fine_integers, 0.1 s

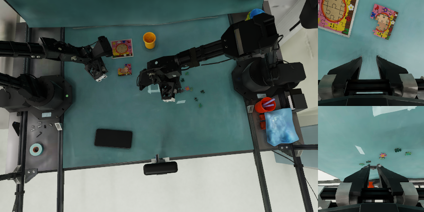R -33 -110 69, -13 -50 -86, 97 -23 -2, 14. L 111 216 39, 11 -29 -95, -94 -35 0, 30. Camera -271 -8 861, 21 -1 -98, -10 -100 -1
-3258,-11029,6857,21499,17153,-6127,1373,11090,21616,3937,24110,-16803,3800,2976

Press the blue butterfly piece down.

-2463,-9928,7561,22524,18469,-4558,1030,11084,21618,3922,24108,-16810,3795,3100
